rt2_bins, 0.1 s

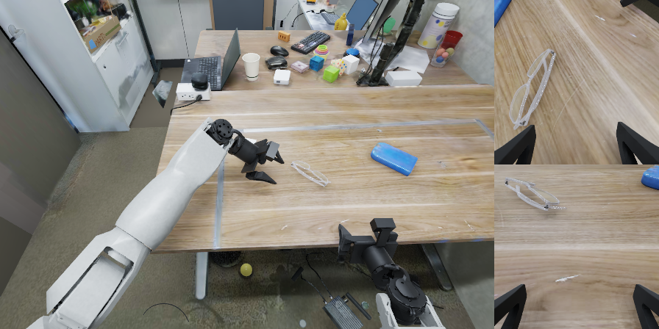R 442 -240 36, 92 2 -40, 1 -100 -2, 89. L 598 -26 88, -16 -78 -61, -88 40 -27, 68. Camera 161 61 665, 63 0 -78, 0 -100 0

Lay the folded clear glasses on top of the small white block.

0 128 128 128 128 128 128 3 134 117 127 146 123 120 61
